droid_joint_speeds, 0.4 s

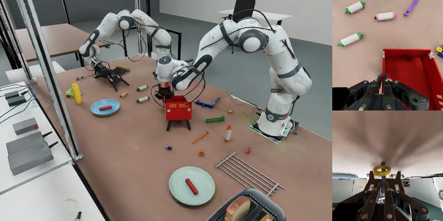R joints -25 49 -14 -94 44 77 18, 447 -650 65, -23 90 -36, -97 -25 0, 10. L joints -32 35 -22 -104 -14 142 85, 370 -42 87, -21 -29 -93, -83 56 1, 5. Camera 1126 908 806, -53 -65 -55, -78 63 0

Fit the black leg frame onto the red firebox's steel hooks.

[0.00, 0.00, 0.00, 0.00, 0.00, 0.00, 0.00, 1.00, 0.10, -0.06, -0.08, -0.09, -0.22, 0.13, -0.02, 1.00]
